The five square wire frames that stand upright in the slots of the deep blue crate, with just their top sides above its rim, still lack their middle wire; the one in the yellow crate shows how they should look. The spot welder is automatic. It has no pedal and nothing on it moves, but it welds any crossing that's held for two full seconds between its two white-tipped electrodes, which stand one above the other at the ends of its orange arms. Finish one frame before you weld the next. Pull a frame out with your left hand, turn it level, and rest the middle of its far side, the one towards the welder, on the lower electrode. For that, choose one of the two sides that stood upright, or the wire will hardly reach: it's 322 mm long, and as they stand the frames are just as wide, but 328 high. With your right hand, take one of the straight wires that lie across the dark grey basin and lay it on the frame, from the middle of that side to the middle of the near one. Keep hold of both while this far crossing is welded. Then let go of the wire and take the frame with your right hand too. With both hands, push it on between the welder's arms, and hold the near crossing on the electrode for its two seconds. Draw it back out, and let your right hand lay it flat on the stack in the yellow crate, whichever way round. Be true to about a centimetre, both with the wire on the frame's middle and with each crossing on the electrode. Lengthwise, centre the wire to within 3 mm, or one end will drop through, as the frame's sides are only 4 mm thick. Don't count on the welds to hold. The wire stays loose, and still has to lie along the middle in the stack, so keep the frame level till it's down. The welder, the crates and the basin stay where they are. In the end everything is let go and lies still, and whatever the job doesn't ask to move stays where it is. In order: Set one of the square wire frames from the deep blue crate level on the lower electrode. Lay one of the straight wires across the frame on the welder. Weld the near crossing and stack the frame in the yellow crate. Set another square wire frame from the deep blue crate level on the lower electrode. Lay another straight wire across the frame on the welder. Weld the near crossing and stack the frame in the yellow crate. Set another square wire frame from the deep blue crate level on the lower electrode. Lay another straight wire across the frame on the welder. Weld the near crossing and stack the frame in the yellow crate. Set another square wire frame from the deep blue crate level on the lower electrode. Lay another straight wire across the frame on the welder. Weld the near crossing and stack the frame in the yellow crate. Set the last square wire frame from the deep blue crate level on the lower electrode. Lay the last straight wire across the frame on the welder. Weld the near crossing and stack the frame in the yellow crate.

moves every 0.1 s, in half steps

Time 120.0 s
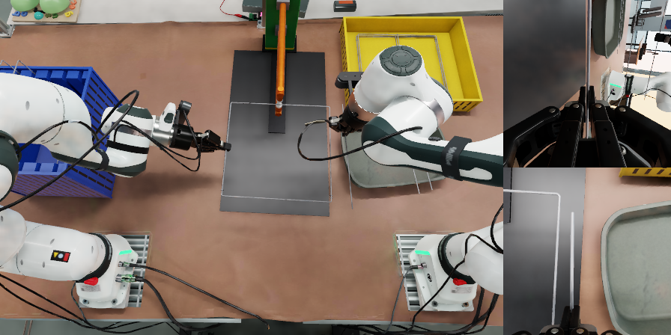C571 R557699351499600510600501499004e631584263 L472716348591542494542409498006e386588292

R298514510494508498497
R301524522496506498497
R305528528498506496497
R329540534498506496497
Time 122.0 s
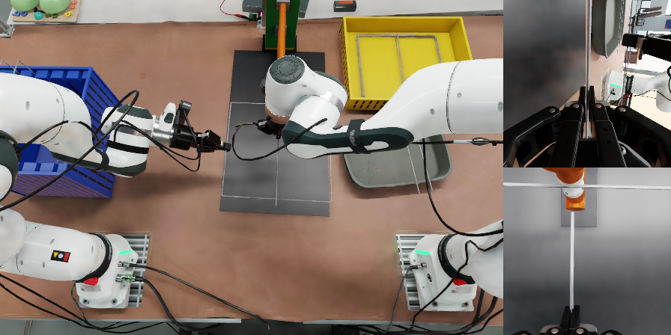C571 R510714357501600507600500495004e605597298 L472716348591542494542409498006e386588292

R504494498
R506492496
R506494496
R506494496
R506494496
R506494496
R508496496
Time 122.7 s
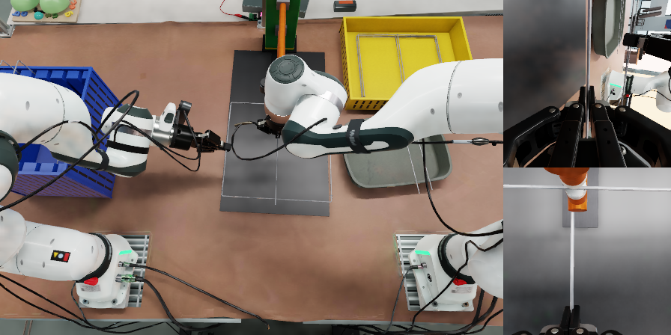C571 R510713357500600508600500495004e605597298 L472716348591542494542409498006e386588292

R508498496
R508500496
R508502494
R508502496
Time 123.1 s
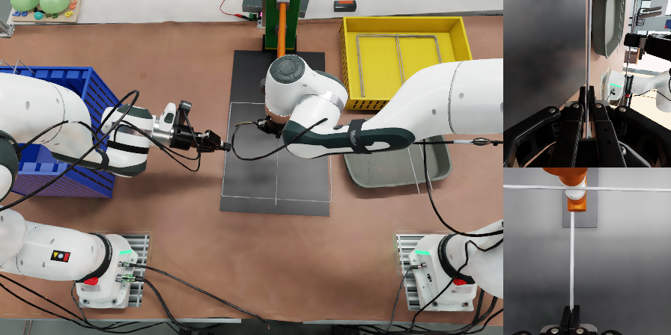C571 R510713357500600508600500495004e605596298 L472716348591542494542409498006e386588292

R506502496
hold
hold
hold
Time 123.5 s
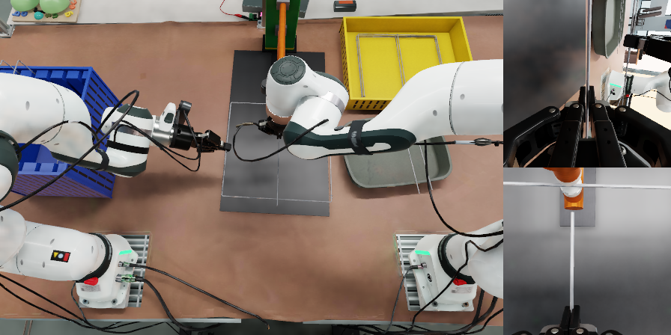C571 R511713356501600508600500495004e606596298 L472716348591542494542409498006e386588292

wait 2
R500500508
R500502516
R499502530
R499504542502500502497
R495508542
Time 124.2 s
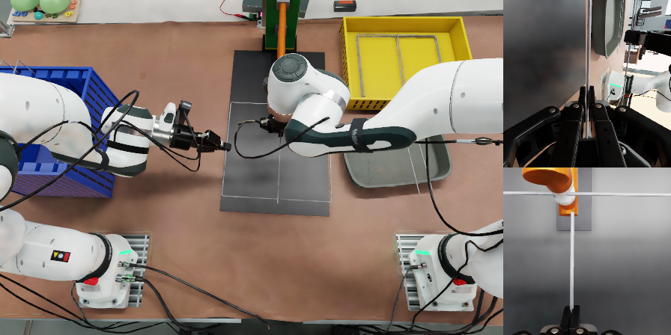C571 R512713359501600508600499493004e606596298 L472716348591542494542409498006e386588292

R491512538
R485512528
R482512522
R480512518
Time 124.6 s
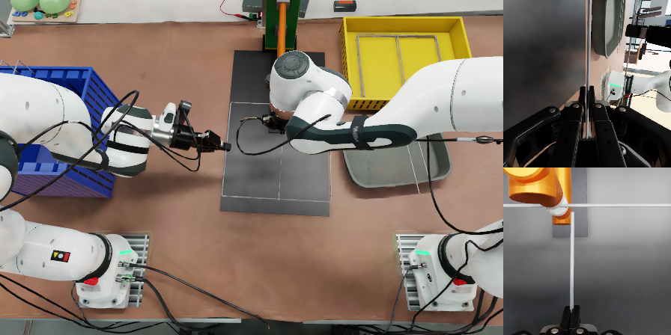C571 R514713360502600509600499492004e606596298 L472716348591542494542409498006e385588292

R480512518
R482512516
R486510514
R490506508
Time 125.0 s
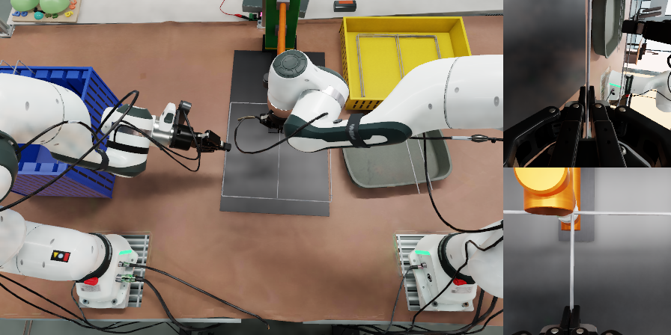C571 R511715363500600509600500494004e605598300 L472716348591542494542409498006e385588292

R494500502
R498496498
R500496494
R502496494
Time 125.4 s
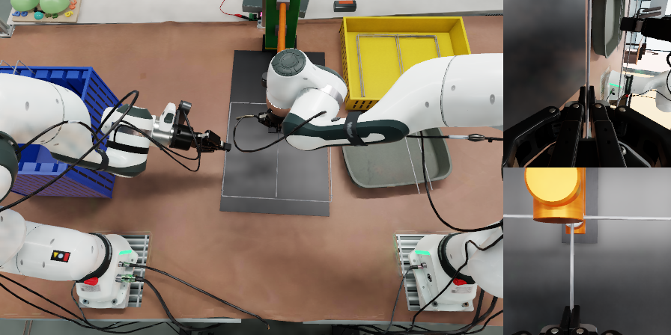C571 R511715363500600509600501495004e604598301 L472716348591542494542409498006e385588292

R504496494
R504496496
R506496496
R506496496
R506496498
R506496498
R506498498
R506498496
R506498496
R504498496
R504498496
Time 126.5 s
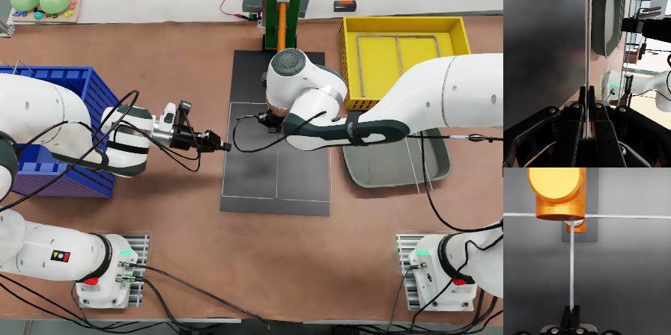C571 R510715363500600509600501495004e605598301 L472716348591542494542409498006e385588292

R504500496
R504502498
hold
hold
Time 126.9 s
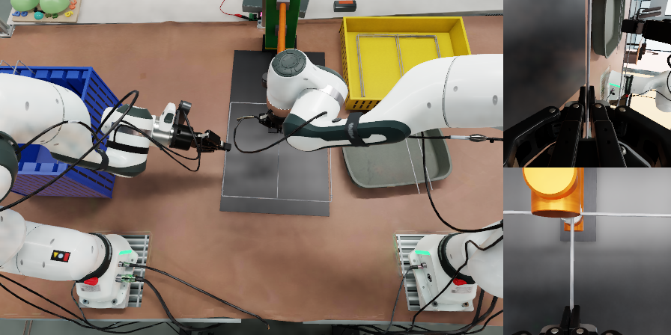C571 R511715363500600509600500495004e605598301 L472716348591542494542409498006e385588292

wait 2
R498504500
R498508500
R498508500
R496508502
R494506502
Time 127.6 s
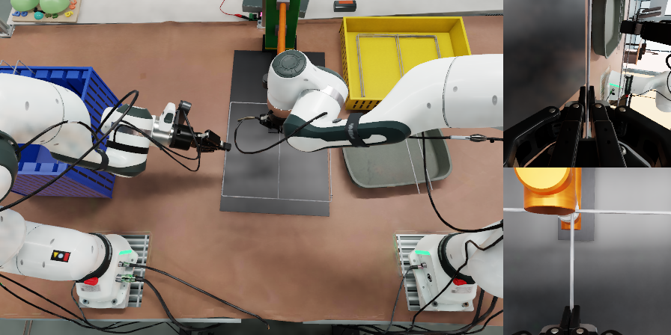C571 R512716362501600508600500495004e605598301 L472716348591542494542409498006e385588292

R494504504
R494504504
R494504504
R494504504
R496504502
R496504502
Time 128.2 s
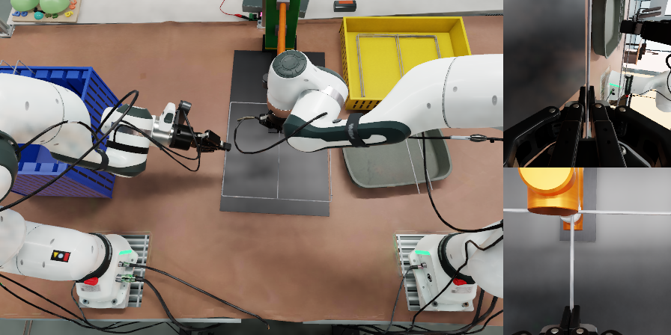C571 R511716362500600509600500495004e605598301 L472716348591542494542409498006e385588292

R498504502
R498504502
R498504502
R498504502
R498504502
R498504502
R498504502
R498504502
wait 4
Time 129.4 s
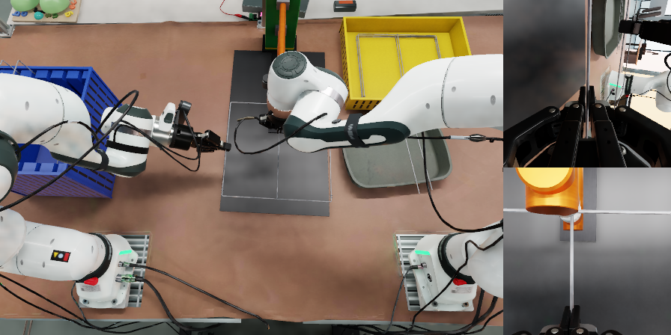C571 R511716363500600509600501495004e605598301 L472716348591542494542409498006e385588292

hold
hold
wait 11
R502498498502500500532
R502498498502500500532
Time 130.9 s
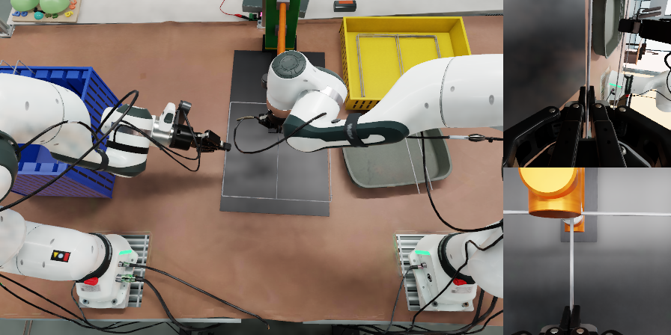C571 R511716363500600509600501495011e604598301 L472716348591542494542409498006e385588292

R502498498502500500531
R502498498502500500517
R502496500
R502494500
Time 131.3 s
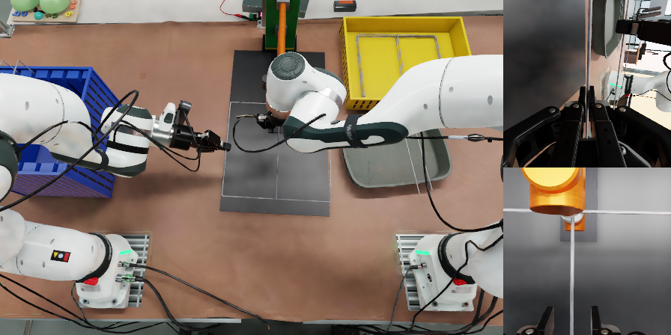C571 R511717363500600509600500495035e604599301 L472716348591542494542409498006e385588292

R502496500
R502496500
R502496500
R504496498
R504496498
R504496498
R504496498
R504496498
R504488496
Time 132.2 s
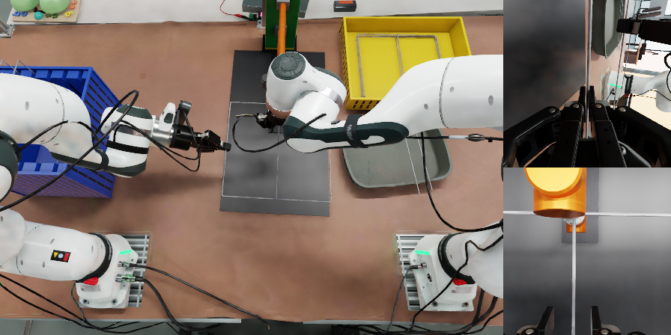C571 R510716363500600510600501495035e604598301 L472716348591542494542409498006e385588292

R504482494
R506460486
R510442480
R529438469496500500500
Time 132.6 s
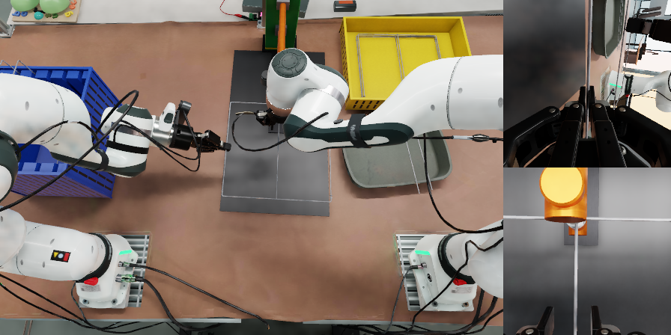C571 R510711363500599512600501495035e606597298 L472716348591542494542409498006e385588292

R545444459492500500500
R577466444488500500500
R605486436486498500500
R634500431484498500500
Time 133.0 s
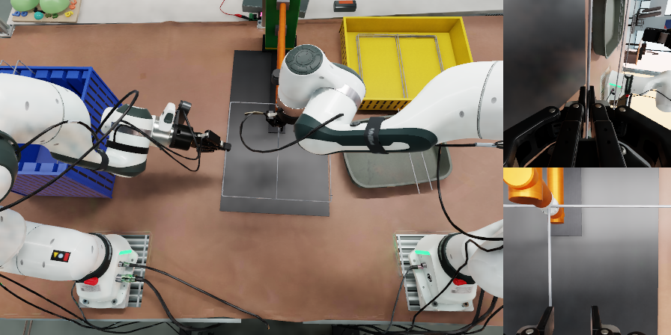C571 R520705358501600509600500493035e612591290 L472716348591542494542409498006e385588292

R648506429484496502500
R648506429486496504500
R642504431488496504500
R617516443490496504500
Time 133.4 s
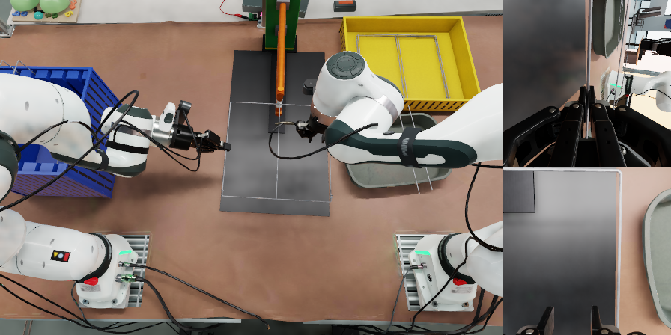C571 R541707349502600503600498493035e621586279 L472716348591542494542409498006e385588292

R593528452492496506500
R557546467494496506500
R530560479494496506500
R510556488494498506500
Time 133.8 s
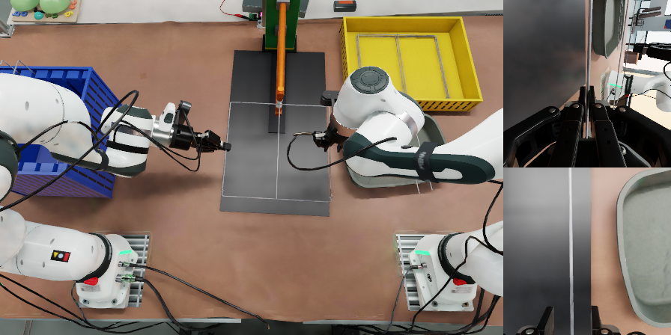C571 R551713344502600503600498493035e626585273 L472716348591542494542409498006e385588292

R498546496494496506500
R492532500494496506500
R488520504494496504500
R488514504494496504500
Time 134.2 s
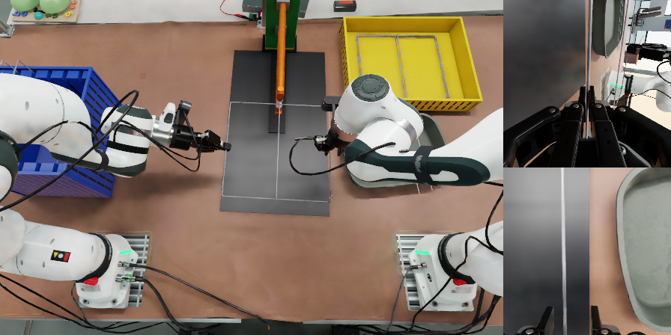C571 R552717343502600503600499493035e625585274 L472716348591542494542409498006e385588292

R490510504494496504500
R490508506494498504500
R490508506494498504500
R488508504494498504500
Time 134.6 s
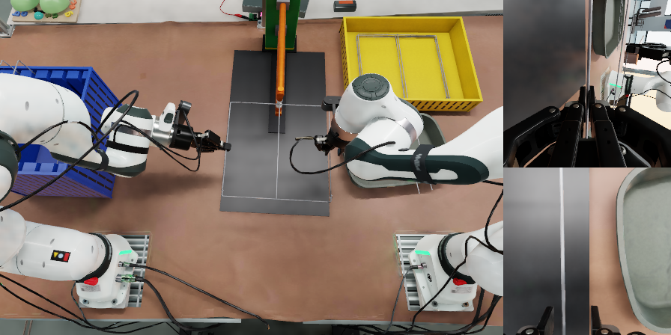C571 R552717343501600502600499494035e625585274 L472716348591542494542409498006e385588292

R488506502
R486502502
R488498500
R492496500
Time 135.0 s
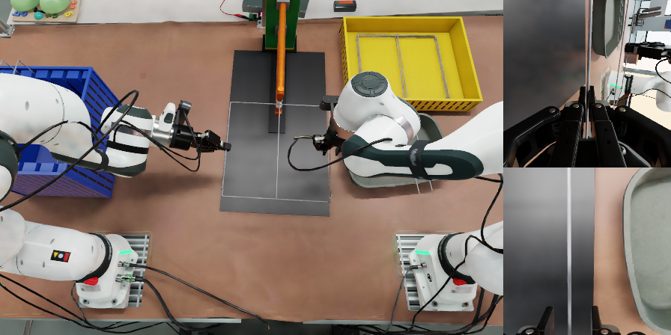C571 R550718344500600500600500495035e624585276 L472716348591542494542409498006e385588292

R498496498
R504498498
R506498498
R506498498
R506498496
R504498496
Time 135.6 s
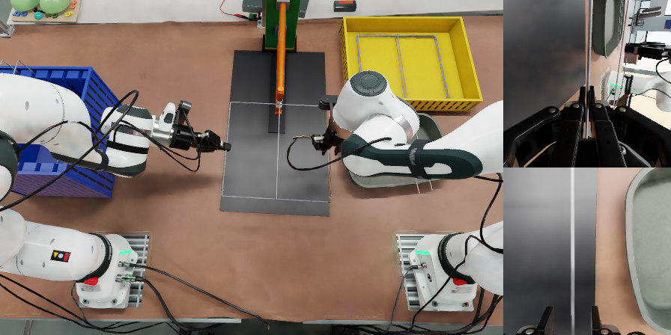C571 R550718344500600500600500495035e623585276 L472716348591542494542409498006e385588292

R504498498
R502498498
hold
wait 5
R502498500502500500465
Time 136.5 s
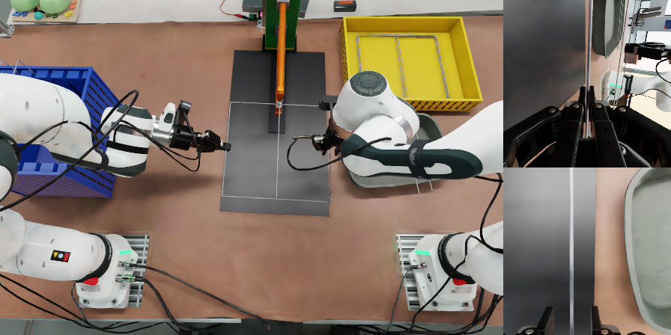C571 R550718344500600499600500495034e623585276 L472716348591542494542409498006e385588292

R502498500502500500465
R502498500502500500467
R502498500502500500484
hold
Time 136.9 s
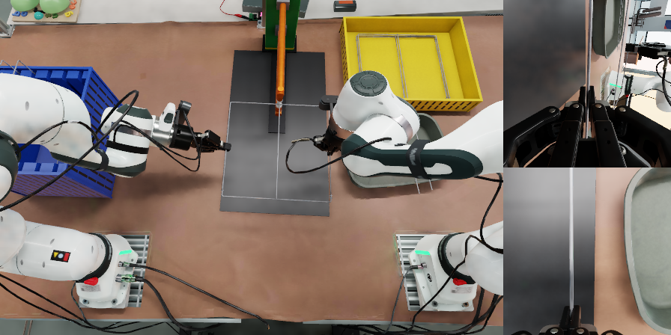C571 R550718344500600500600500495004e624585276 L472716348591542494542409498006e385588292

hold
hold
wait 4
R498498502 L512498500
R496496504500500500496 L524496501
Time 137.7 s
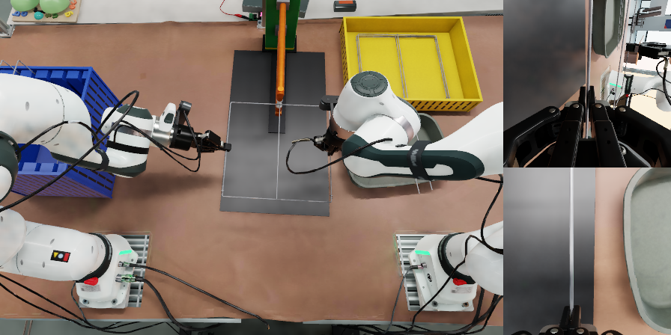C571 R550718343500600500600500495004e624585276 L472716347591542494542409498006e386588291

R502490508498500498496 L546494505498500500494
R508484512 L568490507498498498494
R517478528496498496496 L578486522
R521476542 L583484536496498494494
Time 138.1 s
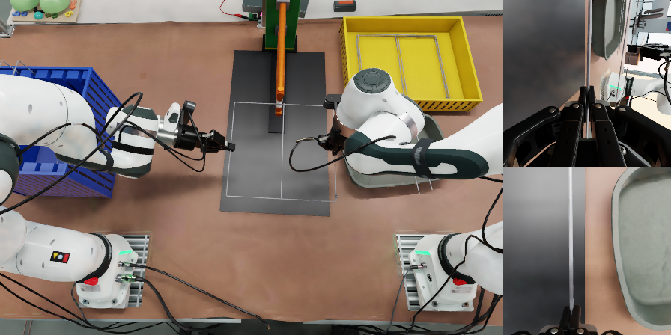C571 R554717343502600498600498494004e625585275 L475716347590543494543410499006e386588291

R511480568 L575486560496500494494
R498484588 L566492579498500492494
R486490614498496502496 L556498603498500492493
R475498633496496502496 L547502619498502494494
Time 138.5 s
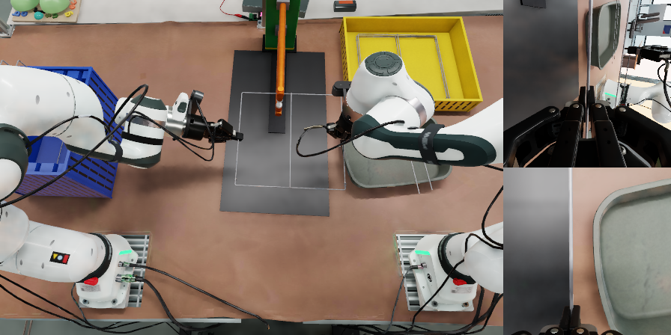C571 R560713353503600499600497495004e626585276 L482713357591541496542409500006e388591297

R463508651496494502496 L539506637
R456516665494494502496 L537510647498502496494
R450522671494494504496 L535514651
R448524673494494504496 L535514651
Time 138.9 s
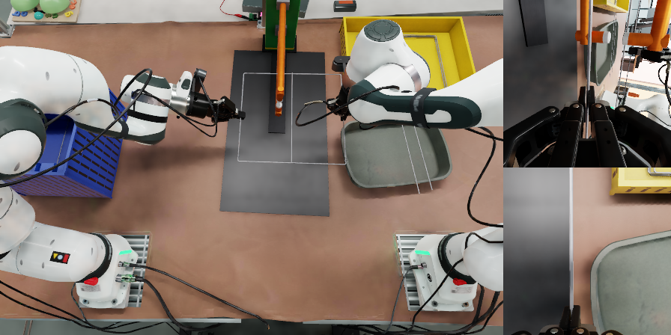C571 R561712373503600499600497496004e622588289 L483713377591541497541409501006e388596307

R444526673496494504496 L535514651500502496494
R442524671496494504496 L535514649
R438524665496494504496 L535512645
R434524661496494504496 L535512639500504494494
